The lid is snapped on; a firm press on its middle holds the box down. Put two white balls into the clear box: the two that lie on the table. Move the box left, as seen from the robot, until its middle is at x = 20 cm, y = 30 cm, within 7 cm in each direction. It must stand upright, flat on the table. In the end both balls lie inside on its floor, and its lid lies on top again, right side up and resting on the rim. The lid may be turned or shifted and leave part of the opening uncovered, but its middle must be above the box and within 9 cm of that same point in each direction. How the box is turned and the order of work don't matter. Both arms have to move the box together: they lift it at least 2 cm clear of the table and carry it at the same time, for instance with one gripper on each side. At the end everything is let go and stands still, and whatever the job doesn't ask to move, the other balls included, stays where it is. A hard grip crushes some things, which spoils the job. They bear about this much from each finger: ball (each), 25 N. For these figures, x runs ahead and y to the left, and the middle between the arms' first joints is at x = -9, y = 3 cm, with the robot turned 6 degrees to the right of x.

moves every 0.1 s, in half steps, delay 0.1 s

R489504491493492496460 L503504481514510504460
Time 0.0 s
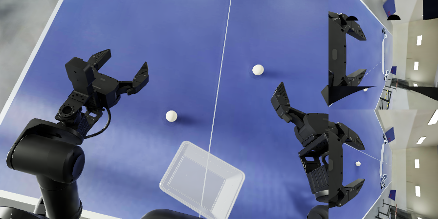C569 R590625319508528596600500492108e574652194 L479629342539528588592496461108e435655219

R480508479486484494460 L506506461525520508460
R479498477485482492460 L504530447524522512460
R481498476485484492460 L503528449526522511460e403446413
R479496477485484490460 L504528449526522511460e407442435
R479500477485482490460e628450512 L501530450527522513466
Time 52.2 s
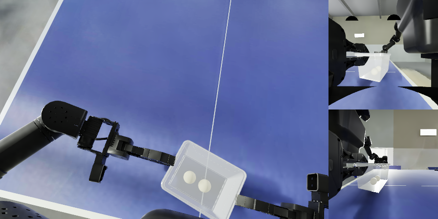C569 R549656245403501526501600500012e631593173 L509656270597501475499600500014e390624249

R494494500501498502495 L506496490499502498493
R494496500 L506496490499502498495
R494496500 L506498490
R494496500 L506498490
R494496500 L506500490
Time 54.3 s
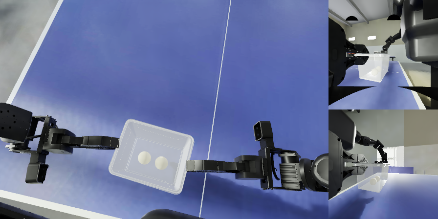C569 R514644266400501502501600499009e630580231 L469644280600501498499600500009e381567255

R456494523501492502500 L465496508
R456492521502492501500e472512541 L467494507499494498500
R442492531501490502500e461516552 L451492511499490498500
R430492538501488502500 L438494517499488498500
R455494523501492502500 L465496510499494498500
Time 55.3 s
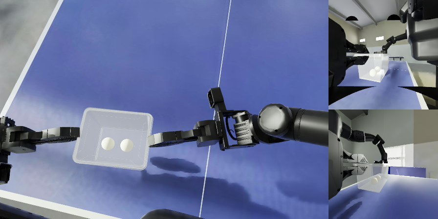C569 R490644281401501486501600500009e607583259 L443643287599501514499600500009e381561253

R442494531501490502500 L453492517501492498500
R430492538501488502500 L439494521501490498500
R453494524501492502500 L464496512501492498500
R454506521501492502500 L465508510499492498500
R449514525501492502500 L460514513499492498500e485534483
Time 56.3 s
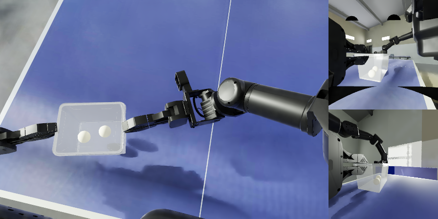C569 R472651293403501474501600500009e583595269 L424651293597501526499600500009e377572248

R493514498 L504514501
R493510498e498528492 L504512501
R493510498e500530492 L506510500
R494508500 L506510500
R494508500 L506510500e495522489
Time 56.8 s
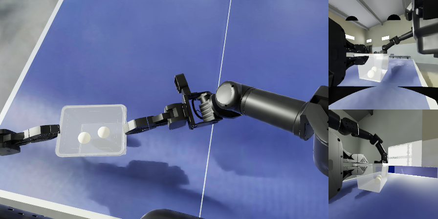C569 R472655293403501474501600500009e582599268 L424655293597501526499600500009e376576248

R493506498 L506508500e495520489
R493502498 L505502503
R493500498 L504502501
R493498496 L506502500
R495498495 L506502498
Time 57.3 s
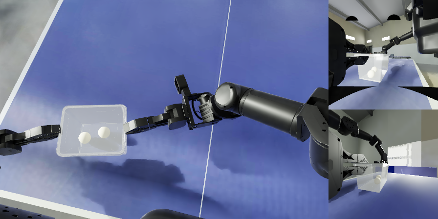C569 R471656293403500474500600500009e581600268 L424655293597500526500600500009e376578247

R495498495 L506502498
R495498495 L506502498
R495498495 L506502498
R495498495 L506502498
R498500499500498500522 L501502498500500500522
R502500501500498500522 L497502497500500500522
R521500502500500500518 L482500495499500498518
R541500507500500500507 L465498495499500498507
R555484510499500498532 L459492495
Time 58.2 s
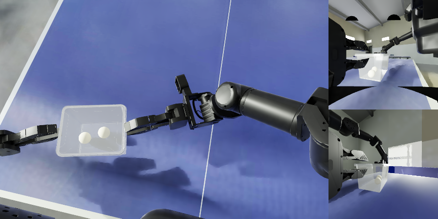C569 R475656293404499473499600500030e583600267 L421656292597500526500600499030e375579245

R550470509499500498531e546490487 L462482498
R536472509502502499524e540496487 L474478505
R536450509501502502509 L472454504503500497530
R547430504 L466430503503500497530
R534446511 L477444506505500495523e492522440
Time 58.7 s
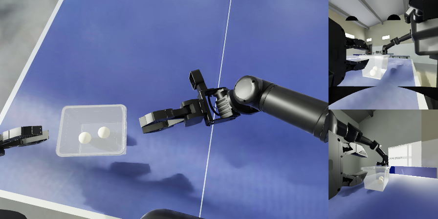C569 R485648294404500473500600499060e591597265 L413651290597503526497600498044e374582238

R512480507 L494472508504500493509e497524468
R499498496 L503486510504500493500
L499494504
L499496504e500488506
L501494504e499480513
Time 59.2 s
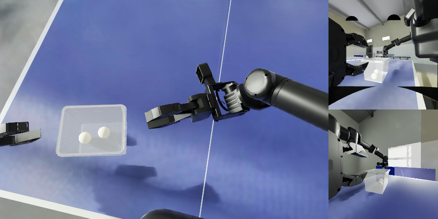C569 R488643295403500474500600500060e595593265 L412646291596501527499600499060e373587230

L501496502e500476515
Le499482513
Le501484510
Le501484510
Le501482510
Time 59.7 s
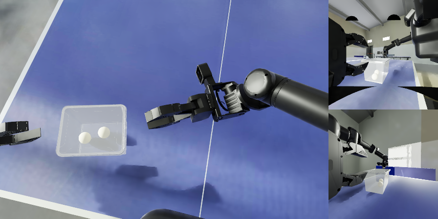C569 R488643295404500474500600500060e595593265 L412646291596501527499600500060e373586230

Le501482510
Le501484510
Le501484510
Le501484510
Le501484510
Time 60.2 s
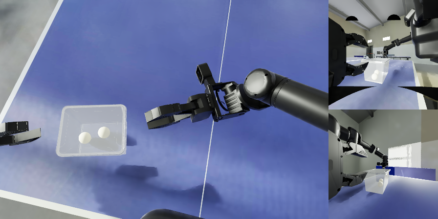C569 R488643295404500474500600500060e595593265 L412646291596501527499600499060e373586230

Le501484510
Le501484510
Le501484510
Le501484510
Le501484510
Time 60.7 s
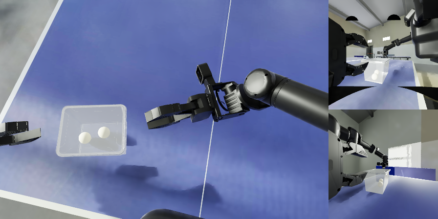C569 R488643295404500474500600500060e595593265 L412646291596501527499600499060e373586230

Le501484510
Le501484510
Le501484510
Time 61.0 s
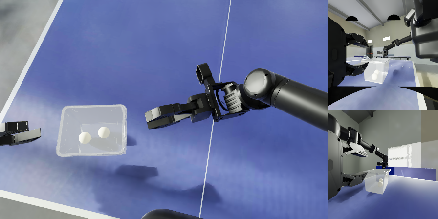C569 R488643295404500474500600500060e595593265 L412646291596501527499600499060e373586230

done
